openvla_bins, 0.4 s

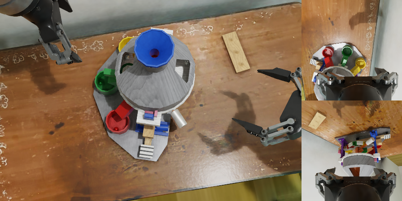R 172 -12 658, -74 -31 60, -50 85 -18, 101. L -139 -119 671, 24 17 95, -22 -95 22, 101. Camera 864, -2 -23 -97

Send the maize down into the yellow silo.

done
